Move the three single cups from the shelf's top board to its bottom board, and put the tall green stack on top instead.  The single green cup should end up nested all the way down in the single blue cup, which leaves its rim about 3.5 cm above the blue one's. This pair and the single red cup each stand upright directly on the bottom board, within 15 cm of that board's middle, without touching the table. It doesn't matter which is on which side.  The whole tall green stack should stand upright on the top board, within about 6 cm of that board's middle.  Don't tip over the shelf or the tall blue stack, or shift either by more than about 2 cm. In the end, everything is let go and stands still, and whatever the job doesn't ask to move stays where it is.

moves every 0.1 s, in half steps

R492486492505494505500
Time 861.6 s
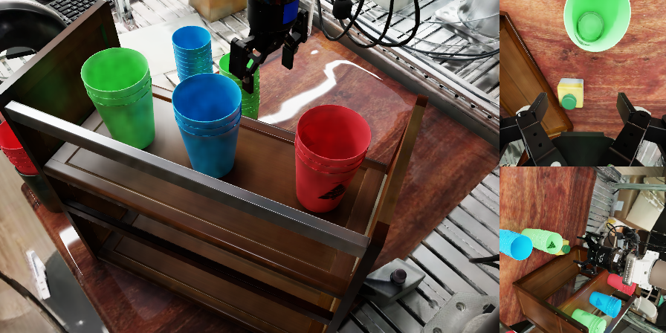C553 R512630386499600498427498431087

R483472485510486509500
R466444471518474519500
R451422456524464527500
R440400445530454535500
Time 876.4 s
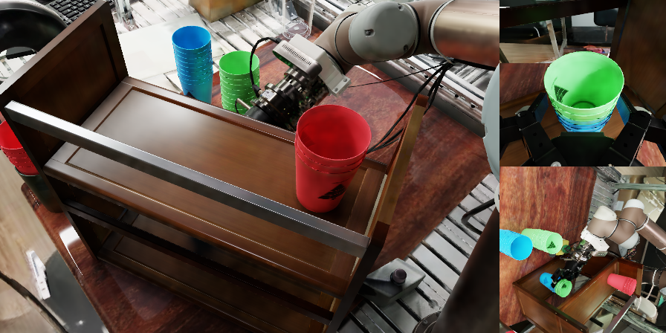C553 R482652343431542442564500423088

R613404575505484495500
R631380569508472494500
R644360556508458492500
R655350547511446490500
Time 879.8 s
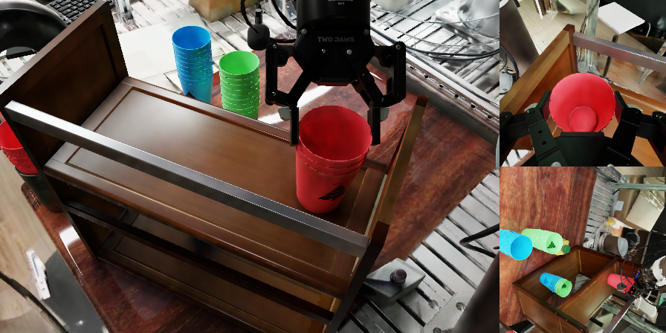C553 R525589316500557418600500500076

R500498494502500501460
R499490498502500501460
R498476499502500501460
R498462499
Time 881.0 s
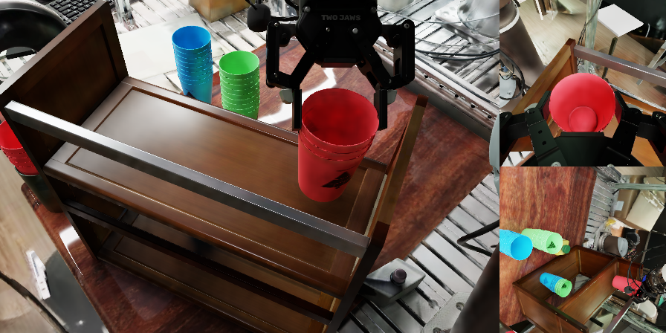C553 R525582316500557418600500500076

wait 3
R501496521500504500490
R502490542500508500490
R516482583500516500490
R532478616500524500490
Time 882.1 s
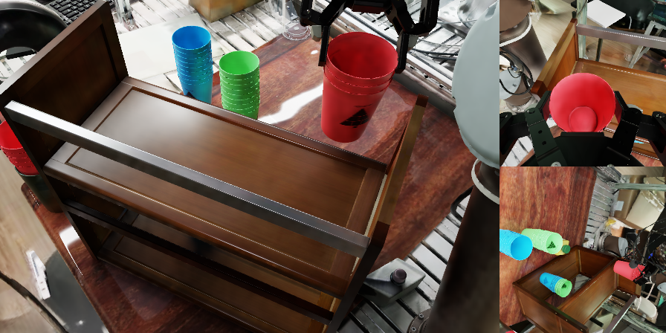C553 R534581338486557419599500483076

R562618603500530500490
R538658576500528500490
R514688555500524500490
R500706539500524500490
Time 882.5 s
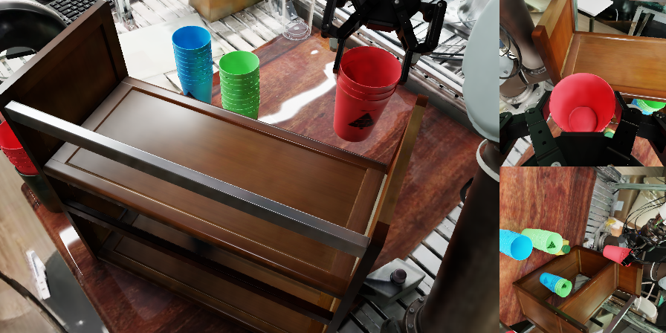C553 R540598349477557422596500471076

R481708516500522500490
R468706496499520502490
R442678446499520502490
R419652405499520502490
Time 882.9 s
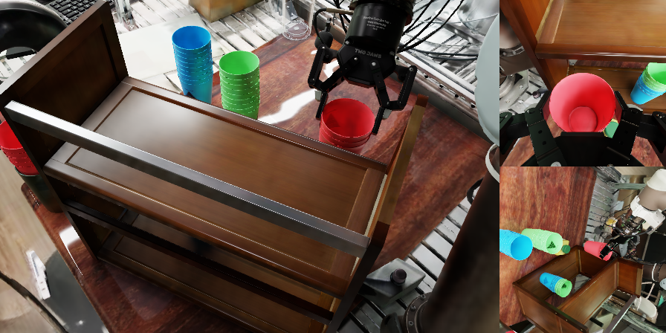C553 R537620350470557423593500464076

R404638384500520500490
R394632377500520500490
R377620400500520500490
R363612425500520500490
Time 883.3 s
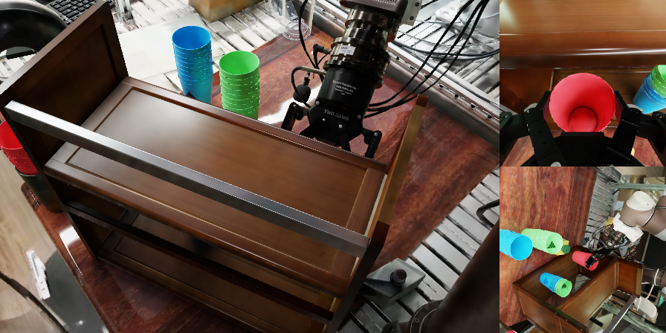C553 R524638336463557427589500455076

R381598448500516500490
R401590466500512500490
R438570478500508500490
R462554486
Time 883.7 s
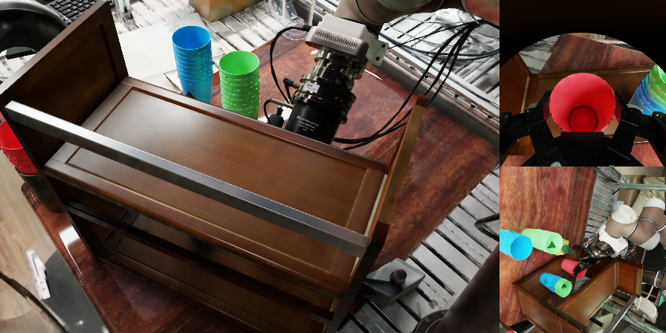C553 R512649331459557429587500450076

R481536493500502500514
R491524496500500500511
R495514497500500500511
R497508497500500500511
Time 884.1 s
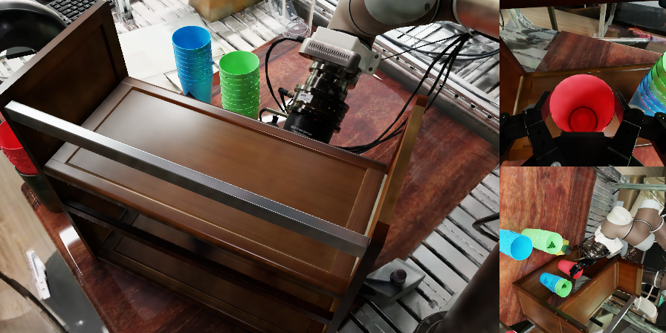C553 R510652331459557429586500450083

R499504498500500500508
hold
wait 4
R509486515
R519472530
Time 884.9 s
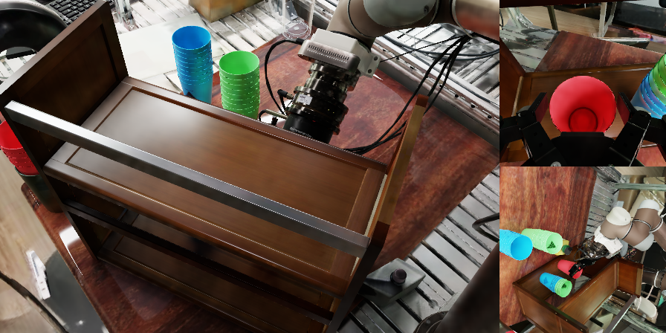C553 R510652331459557429586500450087

R533452564498506499500
R548438595496510499500
R550450635494528500500
R548466663490544499500
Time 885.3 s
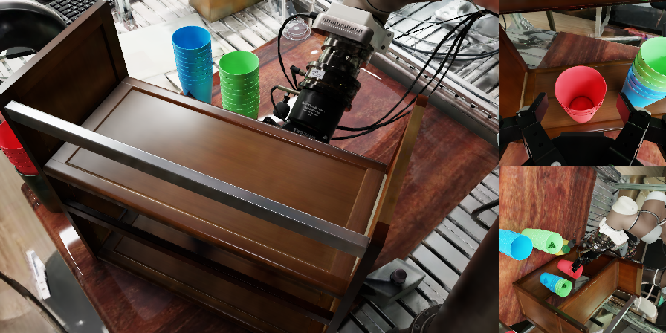C553 R514646341455556430584499445087

R543486683487560503500
R538502694484570504500
R537510698484576506500
R537514700486580507500
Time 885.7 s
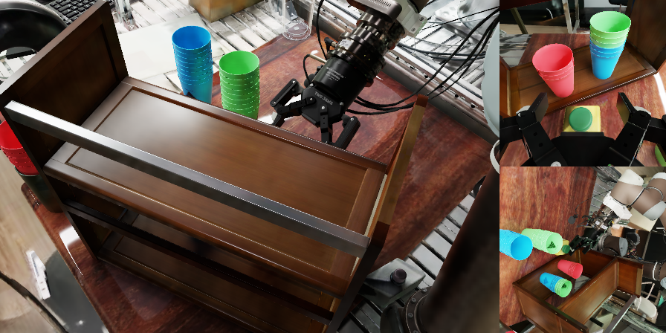C553 R519646363437552442566496425087

R534516701485582509500
R528516702487582509500
R513516696487578511500
R496516689487574511500
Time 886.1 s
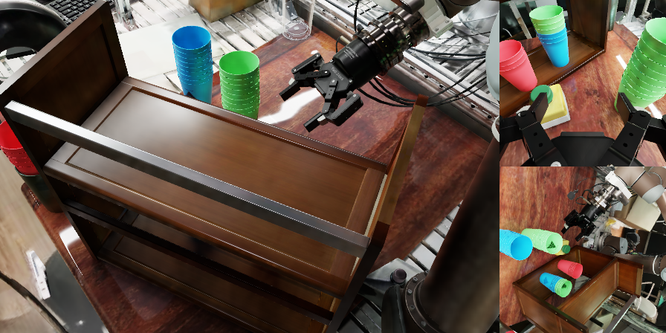C553 R521648387419547464538493408087

R489514660489562510500
R486510635490552508500
R488506592493536504500
R493504558495522503500
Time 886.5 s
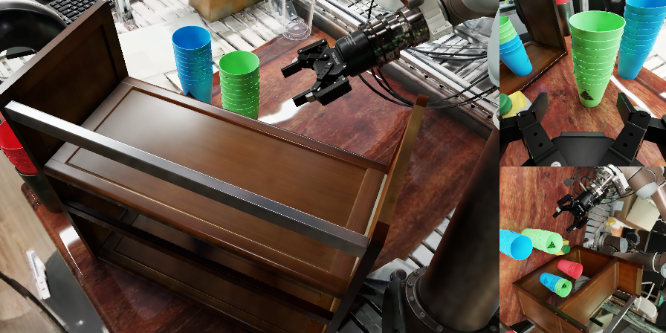C553 R520649403412543480517490402087

R498502531498512501500
R500502516
R500500506
R501500504
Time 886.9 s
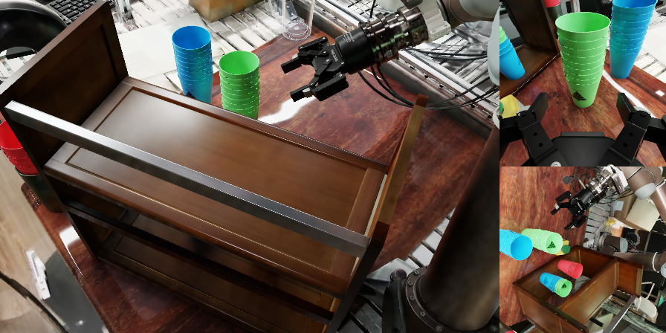C553 R520649406411542484513489401087

hold
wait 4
R481510495
R459520491
R419540485
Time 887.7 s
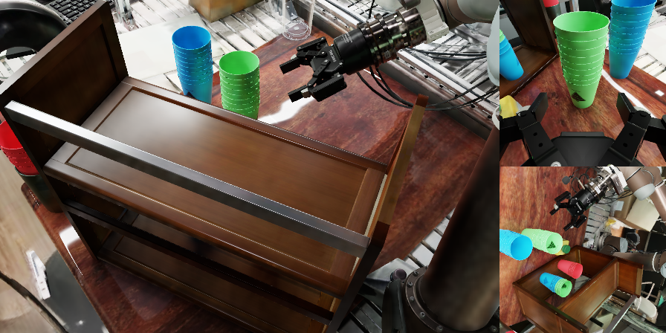C553 R518650407411542484512489401087

R386556478
R372562475
R368564474
R390550478
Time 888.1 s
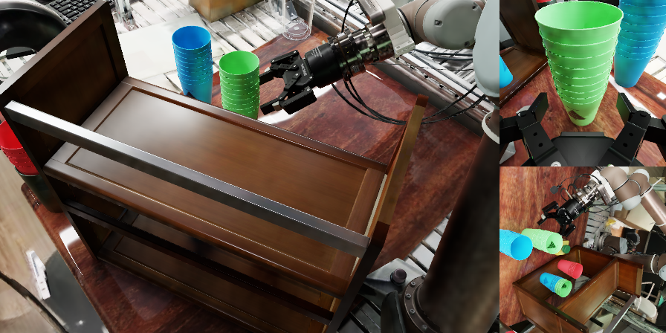C553 R504657404411542484512489401087

R416538482
R444524485499500502460
R465516491500500500460
R481508493500500500460
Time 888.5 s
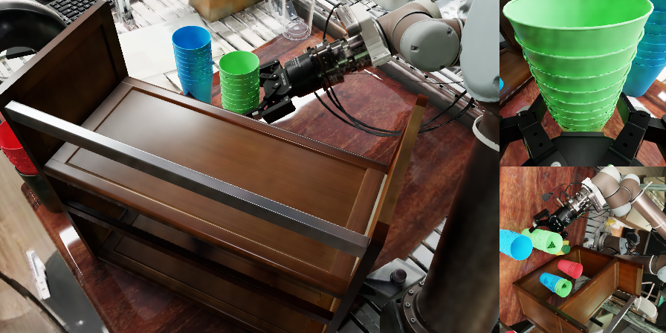C553 R496661403411542484512489401080

R489504495
R495496497500500500460
R497490497500500500460
R499476498500500500460
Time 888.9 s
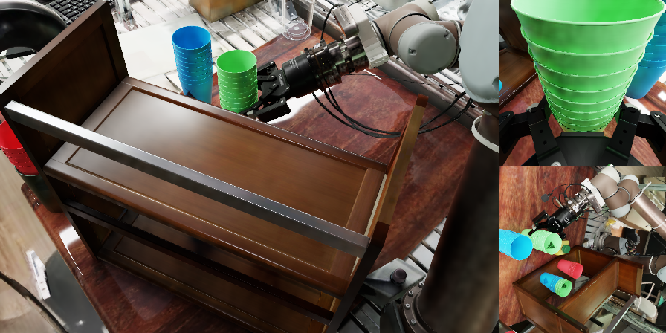C553 R495661402411542484512489401074

R499462498
R500456500
R499456502
R499466502
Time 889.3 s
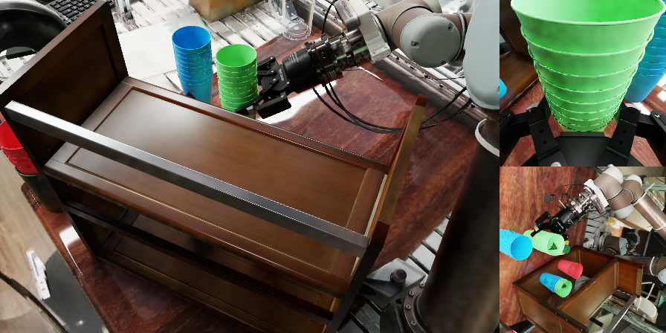C553 R495658402411542484512489401074

R499476502
R500484500
R500490500
R500494500
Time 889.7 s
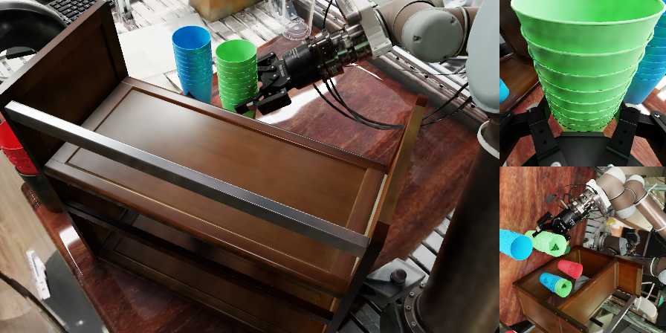C553 R495655402411542484512489401074

hold
hold
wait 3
R503482490500498500490
R503462480500496500490
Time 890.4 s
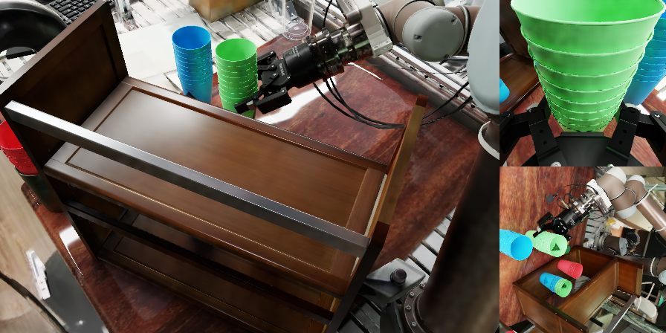C553 R495654402411542484512490401074

R508424461500492500490
R510390445500490500490
R512356429500488500490
R513332417500486500490
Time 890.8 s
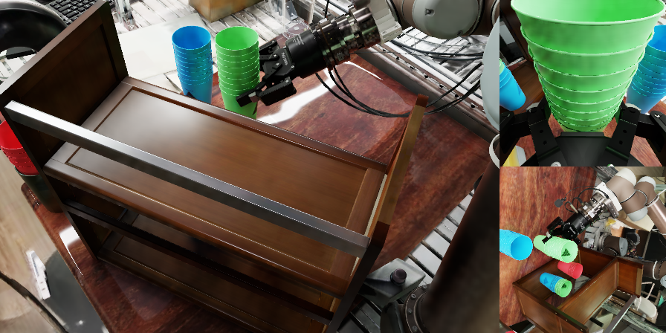C553 R496642396411542481516490402074

R512316408500486500490
R511308402500486500490
R510304399500488500490
R508302397500488500490
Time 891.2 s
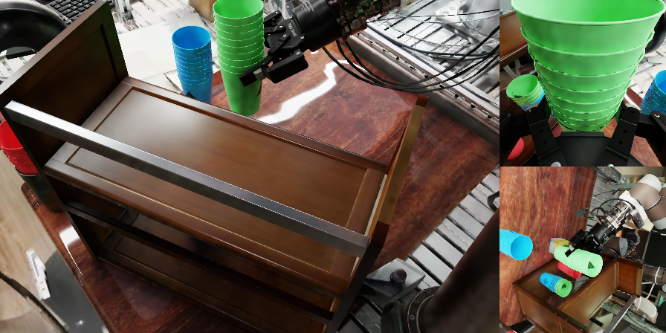C553 R497620385412542476522490403074

R505302394500488500490
R504302391500488500490
R496320373498488499490
R488338356498488499490
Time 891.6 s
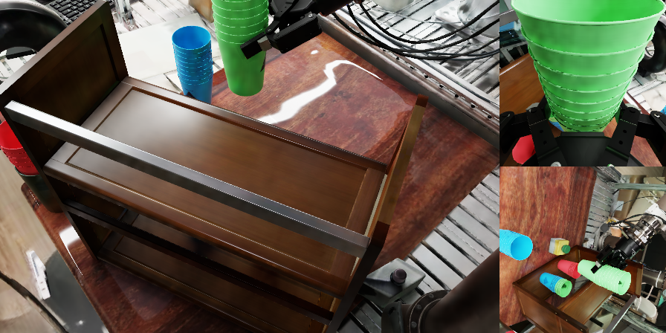C553 R497596373413542472526490404074

R474384330498488499490
R463426308501488498490
R456464303501490498490
R455492302500490500490
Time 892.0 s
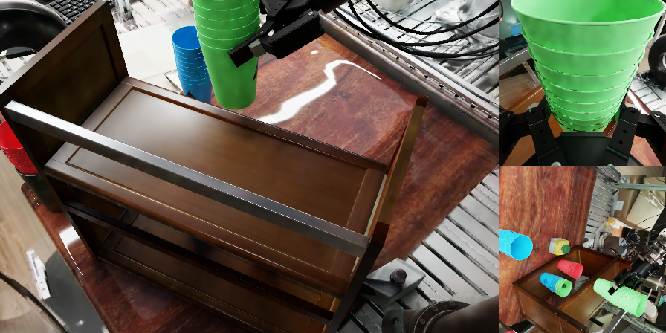C553 R494585354415542468530490405074

R463526341500492500490
R471552381
R482556425
R490552458
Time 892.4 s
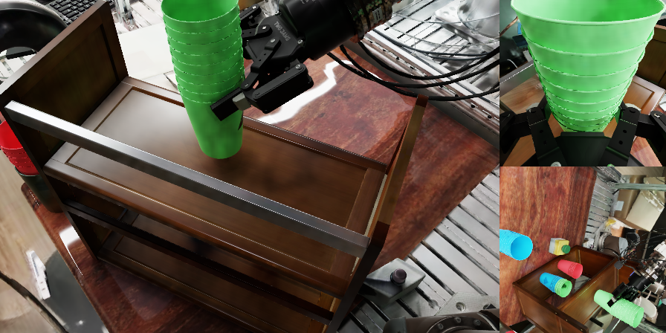C553 R490588336416542466533490406074

R495538478498500499514
R499526489498500499514
R500516494498500499514
R501510498498500499514
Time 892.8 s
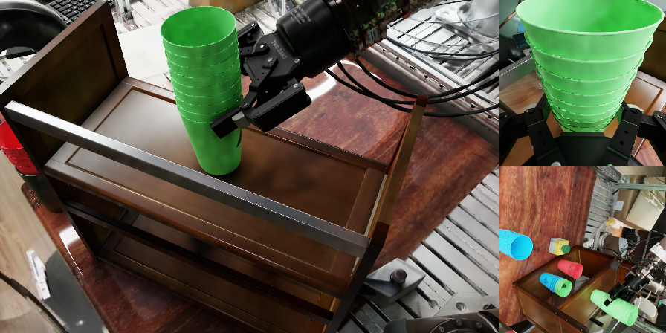C553 R489592334416542465534490406077

R501506498498500499510
hold
hold
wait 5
R515492506
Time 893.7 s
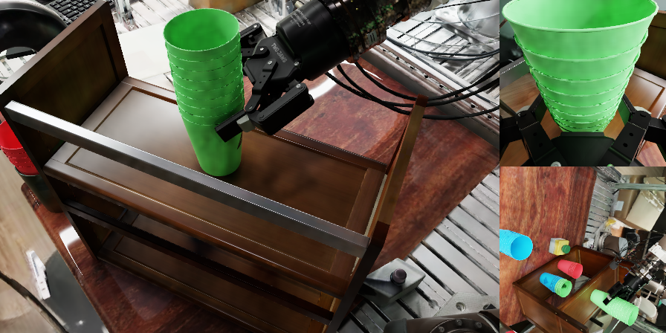C553 R489593333416542465534489406087

R528484511
R557468525
R584456536
R604446546
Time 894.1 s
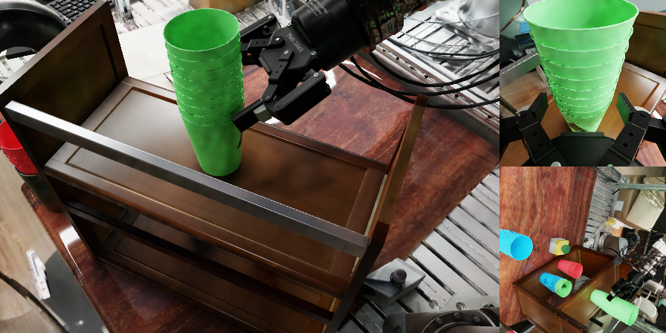C553 R495591336416542465534489407087

R617438549
R610442545
R597448540
R569462528
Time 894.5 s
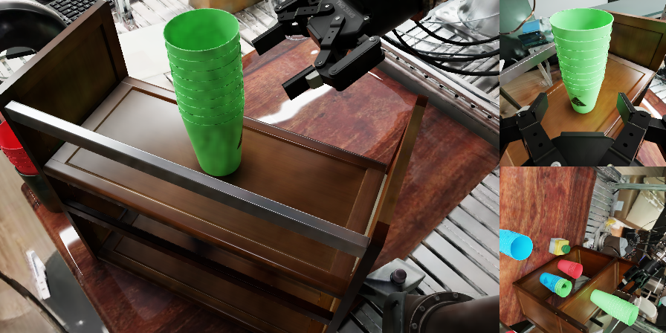C553 R508584341416542465534489407087

R543476517
R524486510
R511492505
R505496503
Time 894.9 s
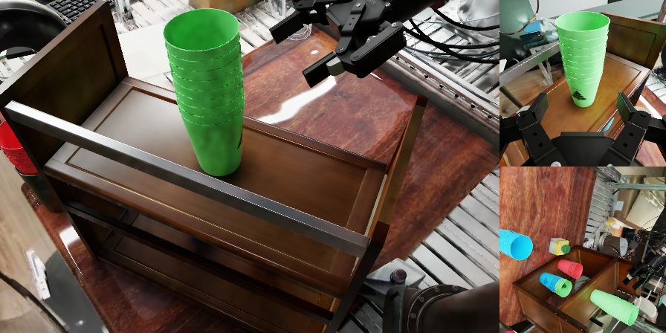C553 R512582343416542465534489407087

R501498502
R501498502
hold
hold
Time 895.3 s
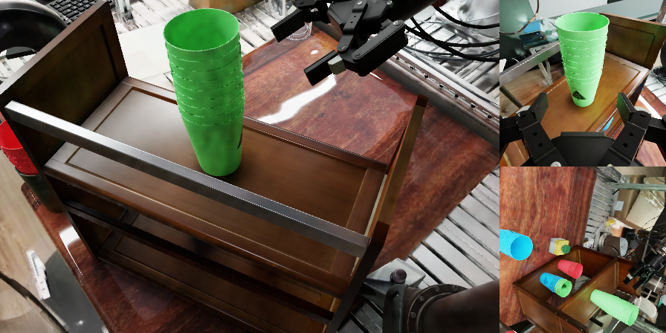C553 R512582343416542465534489406087

hold
hold
hold
hold
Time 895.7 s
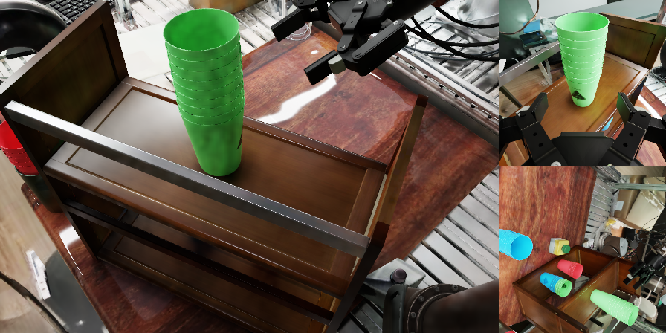C553 R512582343416542465534489406087

hold
hold
hold
hold
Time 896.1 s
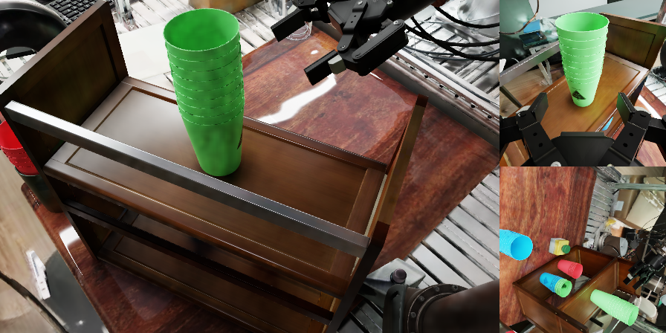C553 R512582343416542465534489406087

done
